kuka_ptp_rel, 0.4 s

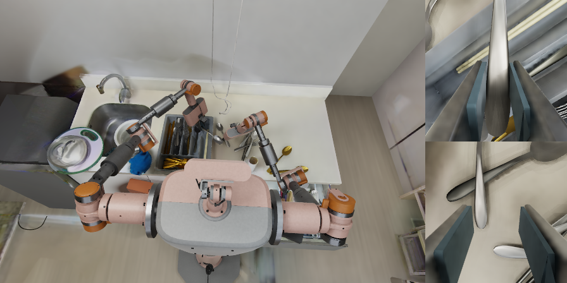R joints 137 -96 -116 -76 16 100 5, 527 -90 85, 30 16 -94, 43 -90 -2, 33. L joints -148 -98 146 -43 -62 88 84, 567 86 100, -21 -27 -94, -81 58 2, 15. Camera -189 10 1293, 49 1 -87, 5 -100 2

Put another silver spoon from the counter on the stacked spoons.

R: PTP_REL {A1 -1.16, A2 -0.15, A3 -4.20, A4 5.88, A5 0.66, A6 -8.19, A7 0.97}
R: GRIP(33.3)
L: PTP_REL {A1 -4.93, A2 -2.89, A3 1.35, A4 13.54, A5 4.67, A6 9.28, A7 46.87}
L: GRIP(0.0)
